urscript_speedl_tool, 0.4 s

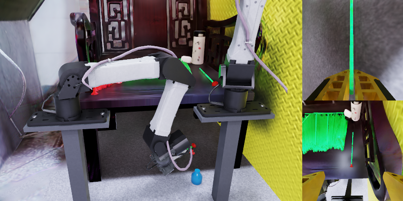R 254 -18 890, -5 87 50, 100 1 8, 94. L 55 610 781, 9 73 67, 60 50 -63, 4. Camera 638, 0 39 92, 100 0 0

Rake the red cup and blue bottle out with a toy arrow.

speedl(in_tool([0.000, 0.000, 0.000, 0.00, 0.00, 0.00]), a=5) # right
rq_move(0) # right
speedl(in_tool([0.007, -0.001, 0.001, 0.00, 0.01, 0.00]), a=5) # left
rq_move(255) # left
